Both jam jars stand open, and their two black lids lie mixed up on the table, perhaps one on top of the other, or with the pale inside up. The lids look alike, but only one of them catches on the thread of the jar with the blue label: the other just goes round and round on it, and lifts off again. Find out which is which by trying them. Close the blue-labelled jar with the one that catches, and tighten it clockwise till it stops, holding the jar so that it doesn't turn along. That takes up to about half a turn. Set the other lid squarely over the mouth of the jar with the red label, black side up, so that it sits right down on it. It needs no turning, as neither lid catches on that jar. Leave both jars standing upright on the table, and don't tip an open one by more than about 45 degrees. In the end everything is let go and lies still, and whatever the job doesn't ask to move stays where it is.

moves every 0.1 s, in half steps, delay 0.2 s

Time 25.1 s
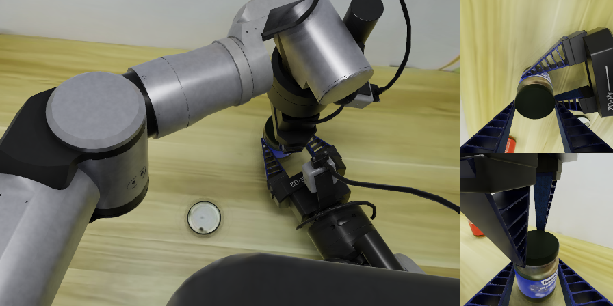C573 R519712326453511588588500547057e578662216 L520705323499600500512501401057e471617288

R500504498
R500506498
R500506498
R502506498
R502506498
R500506498
R500506498
R502506498 L502500500500500500516
R502506498 L502500500500500500516
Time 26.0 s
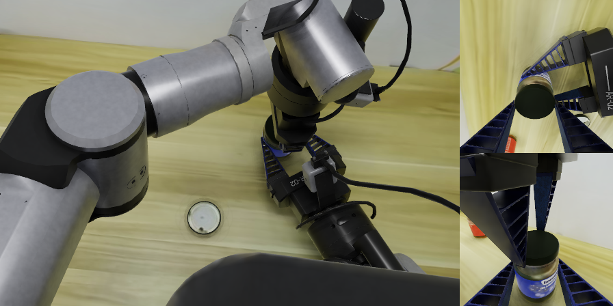C573 R519712326453511588588500547057e578662216 L520704323500600500512500401060e472617288

L496504500500500502509
L494506501
L494506501
L496504500
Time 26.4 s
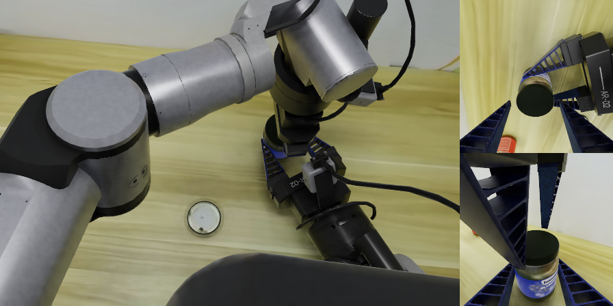C573 R519712326453512588588500547057e578662216 L521704323500600500512500401072e472616288

L496480500
L498456500
L470444497504476498506
L439446490506452495506
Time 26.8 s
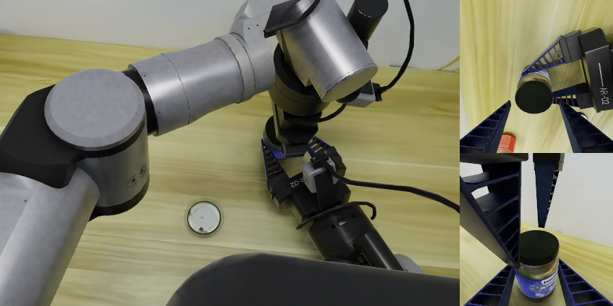C573 R519712326453512588588500547057e578662215 L519701323499600500512500401072e467615289

R506486501500502500490 L408464483506436495500
R514472501 L399476478507426493500
R553474507502512500490 L391480474508424495500
R586480514504520502490 L393478474508424495500
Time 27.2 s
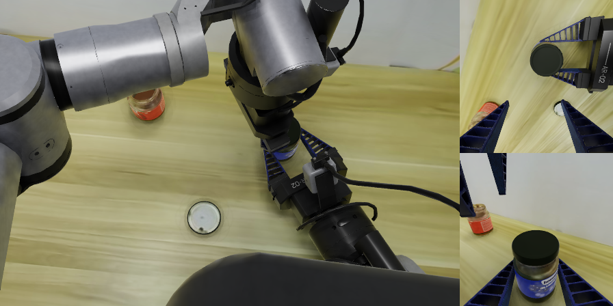C573 R522711325455514588589500545057e580661212 L499692320501600506564504423077e442611292

R601490510502522502490 L393478476507422493500e383504471
R601488510502520502490 L391480478507422493500e388504461
R600488513502520502490 L391480476508422495500
R600490513504520500490 L391478478508422495500
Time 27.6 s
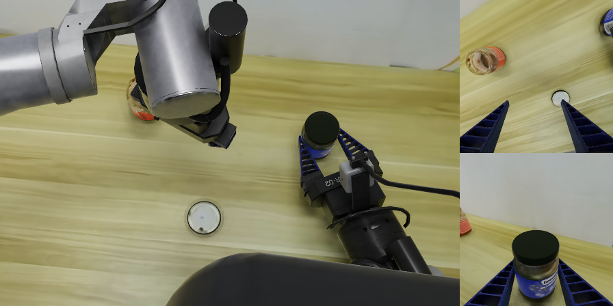C573 R540710326467514593594500533057e582660208 L478688316500599512594504467077e421610288

R563498510504514500490 L398480480508426495500
R529508507502506500490 L404482481508430495500
R505508506 L426484485506446495500
R497502506 L447488489504462498500
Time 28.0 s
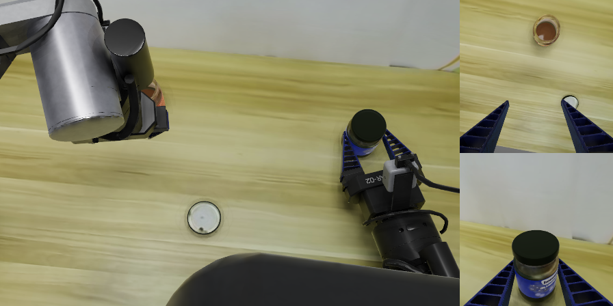C573 R554712327477514596597499524057e584659206 L456684313495599516597501524077e403606279

R496500504 L475494494502482498500
R496500502 L494498499
R496500502
R496500502
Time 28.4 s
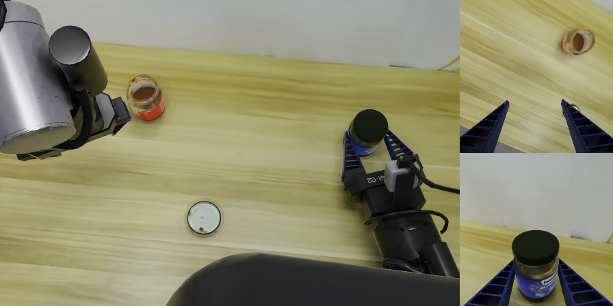C573 R554712327477512596597499523057e584659208 L449682311493598516592500540077e396603273

R496500500
R496500500
R496498500
R496500500
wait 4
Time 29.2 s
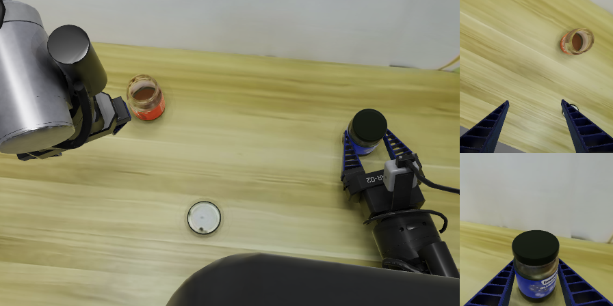C573 R554712328476512596597499524057e584659208 L449682311493598517592500540077e396603273

R500500500500500500529
R500500500500500500529
R500498502500500500521
hold
hold
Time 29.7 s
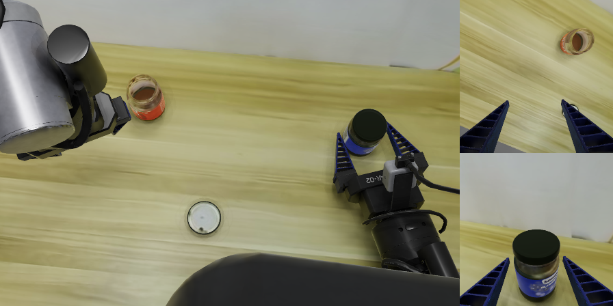C573 R554713327476513596597499524084e584659207 L449682311493598517592500540077e396603273

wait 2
R506472481
R510448463
R516432436500500502494
R514424420500500502494
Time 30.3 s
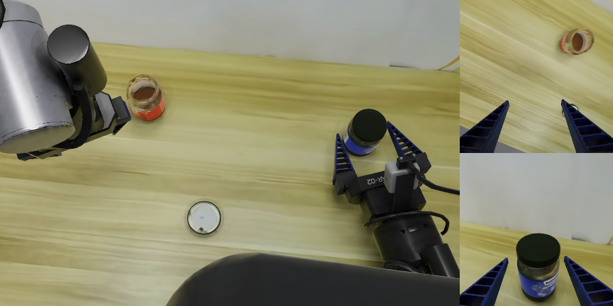C573 R554707324476513596597499524084e585657201 L449682311493598517592500540077e396603273

R499438406
R482448401498498498500
R441488427483480488500
R407516457472466477500
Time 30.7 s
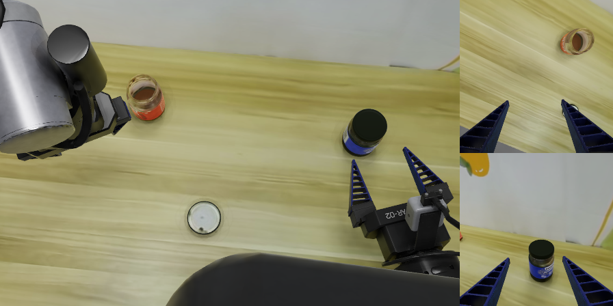C573 R554694306475513596597500525079e586652184 L449682311493598517592500540077e396603273

R393524476470462477500
R392528482470466481500
R390528486474466480500
R386530485472464481500
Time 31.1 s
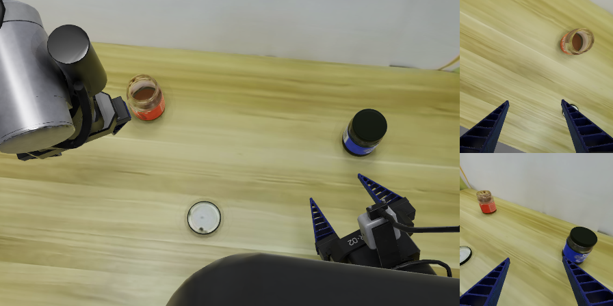C573 R530702298455543578585493553079e582653184 L449682311493598517592500540077e396603273

R386530485472464479500
R386528485472464479500
R390530484472466483500e471532615
R398530488474468482500e474520623
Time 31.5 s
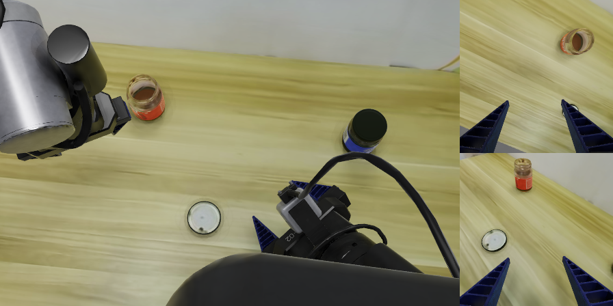C573 R510708295447563556569494572079e575660197 L449682311493598517592500540077e396603273

R423526489480472484500
R443516491487480489500
R473512495493490493500
R492504497e506498518
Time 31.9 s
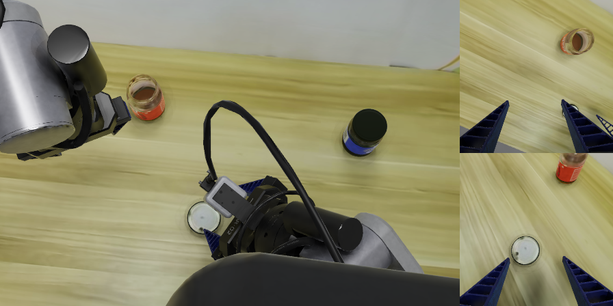C573 R492713293446576535554499584079e569664217 L449682311493598517592500540077e396603273

R502504498e513496509
hold
hold
R500504498
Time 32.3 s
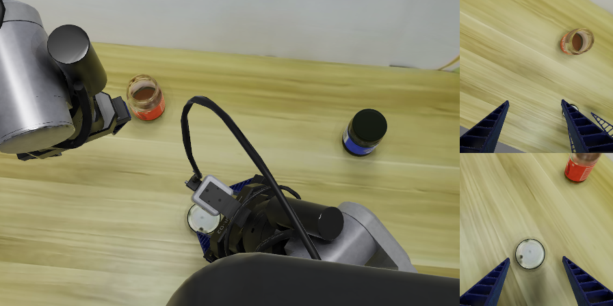C573 R492713293446577535553499585079e569664220 L449682311493598517592500540077e396603273

hold
hold
hold
hold
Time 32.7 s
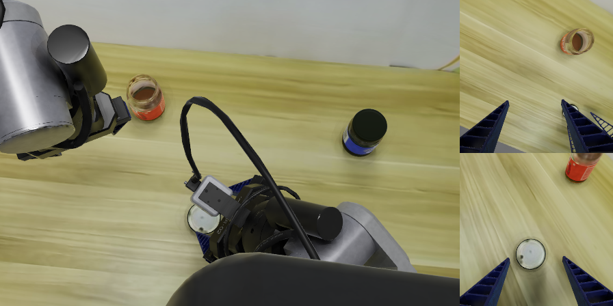C573 R492713293446577534553499585079e568664220 L449682311493598517592500540077e396603273

R492516497
R483530494
R483534492
R485532495e509496513
R490524499500500500491e516494521
R496518502500500500491
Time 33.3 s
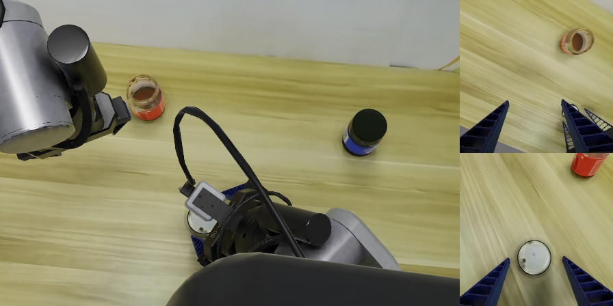C573 R489720292446577534553500585077e568664220 L449682311493598517592500540077e396603273

R496512502500500500494
R498508500
R496500500500500500471e509496513
R498498500500500500472e511496513
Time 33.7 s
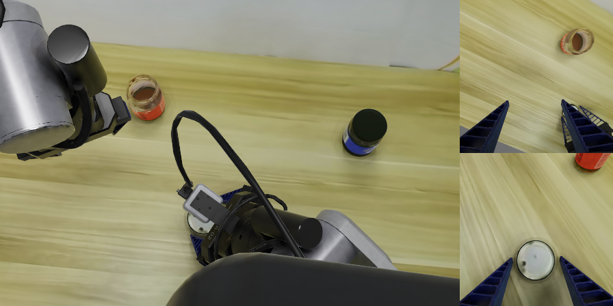C573 R488723292446577534553500585070e570663222 L449682311493598517592500540077e396603273

R500500502502498500484
R498500500500500500486
R500500500500500500486
R500500500500500500486
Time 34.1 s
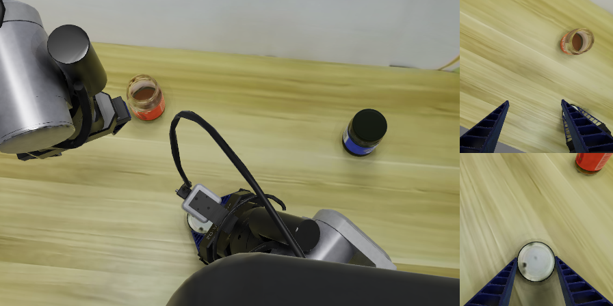C573 R488722292446577534553499585057e571663223 L449682311493598517592500540077e396603273

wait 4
R500476500 L520500494490490483500
R502452500 L541502488481480466500
R509436509488510521490 L553500489475472450500
R521436512474520543490 L565500486470468441500
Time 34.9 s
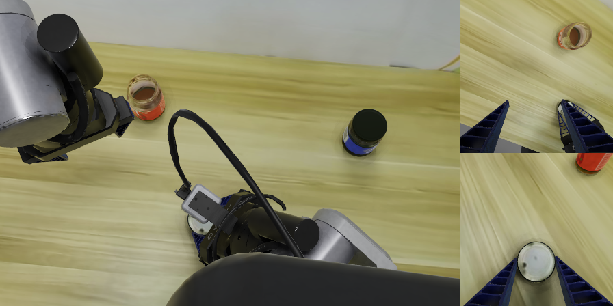C573 R488718291446577534553500585057e573663223 L454682309505599509588491546077e395603271

R540442520469530551490e559484484 L563502488470464441500
R540446520465532556490e552484477 L565502486468464441500
R544450520463532556490 L563502486466466441500
R546454520463532556490 L567504486468466439500e494578460
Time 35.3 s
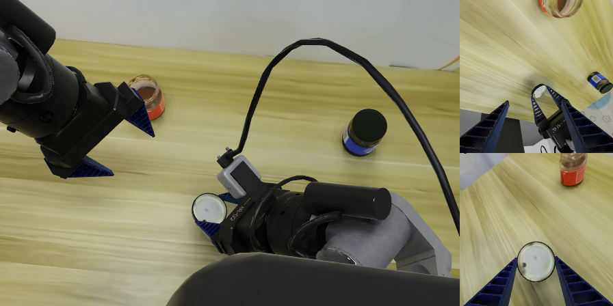C573 R493703293423557529559546567057e581660220 L471681305554584492561468572077e391611264

R546456520463532556490 L567504484468464439500e501592452
R544456520461532556490 L567502482466464439500
R544454518461532556490 L567502486466466439500
R542452516461530556490 L567502484466466439500
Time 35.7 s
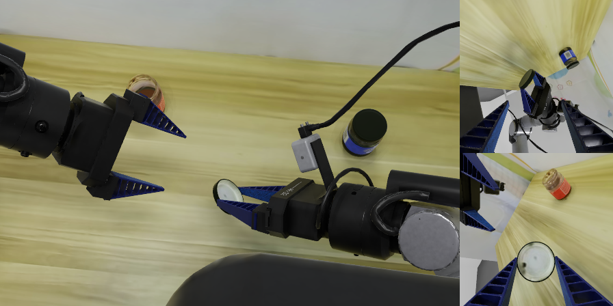C573 R501694296412533534545580540057e583660214 L484681302584554493529466590077e392625255

R540456514463528554490 L561502486468468443500
R536460515465528552490 L559502486469470445500
R527470511474522541490 L545502490476476458500
R521478508481516528490 L533502489483484469500
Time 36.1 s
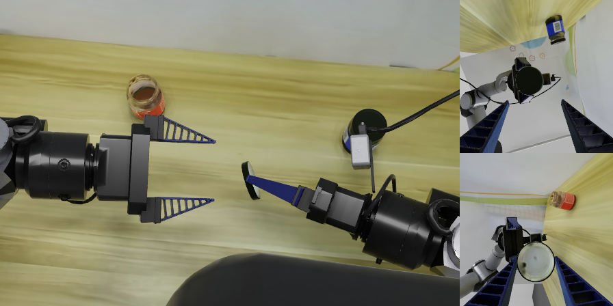C573 R509683299413505549510599506057e579661206 L499680299599509509492486599077e400645243

R512488503489508515490 L516498496492492485500
R504496502 L506500497
hold
hold
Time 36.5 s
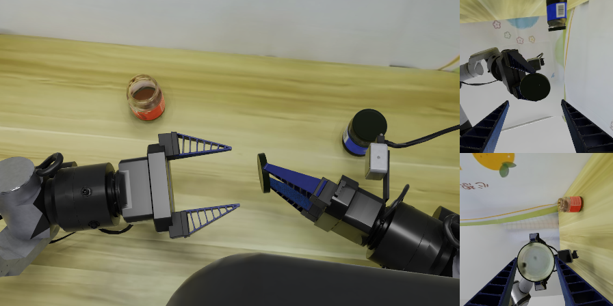C573 R511681300415501553500600499057e577662203 L502681298599500514486492599077e406652238

hold
L522500502
L543500504
L546498502
L538498502
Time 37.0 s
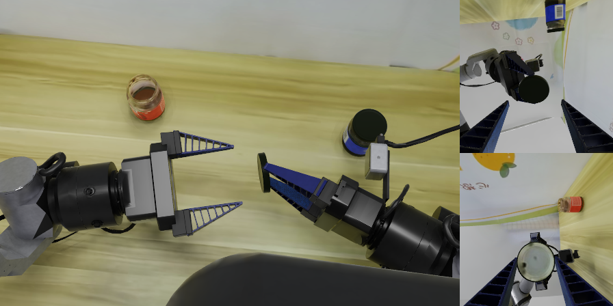C573 R511681300415500553500600499057e577662203 L506681299599501515485492599077e407653238

L528498501500500500491
L522498500500500500491
L514498499500502498495
L510498499
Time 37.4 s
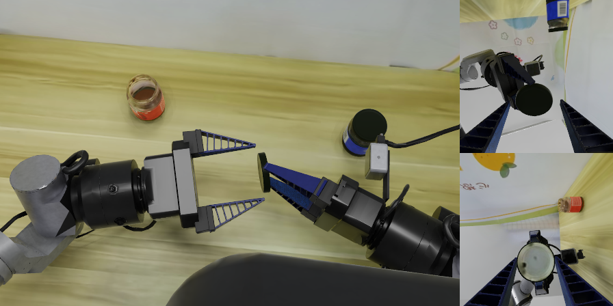C573 R511681300415500553500600499057e577662203 L512681300599500515485492599069e410654240

L506500499500500500473
L506498497500500500473
L504498498500502500485
L502500498500502500486
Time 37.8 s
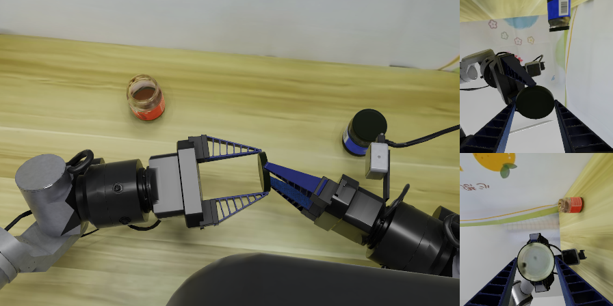C573 R511681300415500553500600500057e577662203 L512681300599500515485492599057e411655240

L502500498500500500486
L502498498500500500486
hold
hold
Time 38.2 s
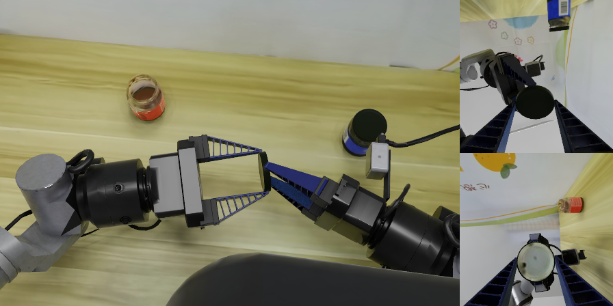C573 R511681300415500553500600499057e577662203 L512681300599500515485492599057e411655240

hold
hold
R500500498500500500522
R500500498500500500522
R500502500500500500516
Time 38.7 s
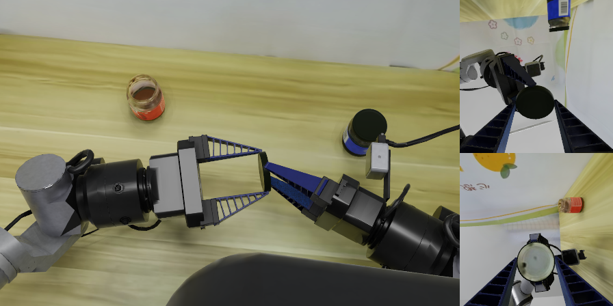C573 R511681300415500553500600500068e577662203 L513680299599500514486492599057e410655240

L498502502
hold
hold
hold
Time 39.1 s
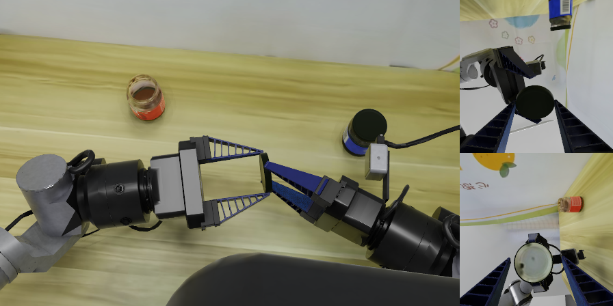C573 R511681300415500553500600500077e578661203 L512681299599501514486492599057e407652242

R528496499 L472504505501502506490
R556494497 L447506509501504514490
R556486495 L439516536504508544490
R537476490 L447522557507514568490
R517482492 L450514567511518573490
R508496497 L452518563509520573490
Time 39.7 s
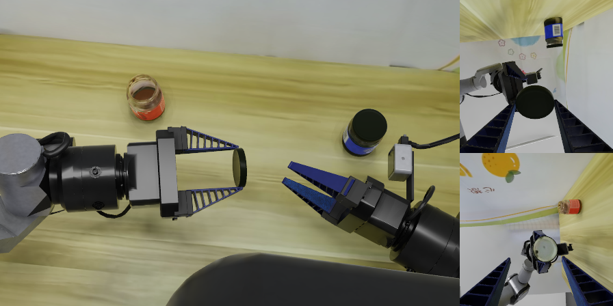C573 R519678298415500553500600499077e581660202 L501685306595530509494489599057e401641250

L450520567509520575490
L448520569509520575490
L447518571509520575490
L447518571509518575490
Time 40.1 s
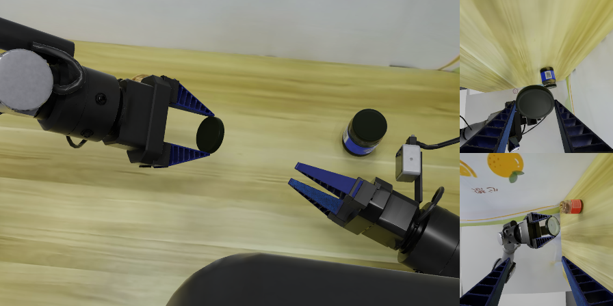C573 R520677298415500553500600500077e582660201 L489691319565576500515487598057e402620272

L452516567507516570490e597474571
L452516563506514566490e608488558
L465512550505510552490
L474508539504508538490
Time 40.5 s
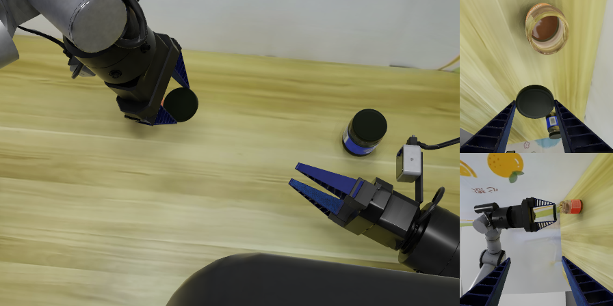C573 R520677298415500553500600500077e582660201 L477696334513599499534496594057e420611288

L484504520502504520490
L495500507
hold
hold
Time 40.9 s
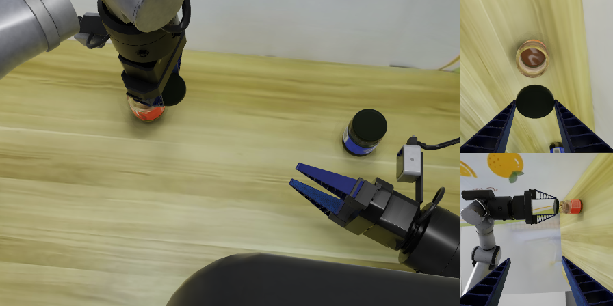C573 R520677298415500553500600500077e582660201 L475697337500600500537500593057e430610292

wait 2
L478504506
L459508514
L449512517
L455514514
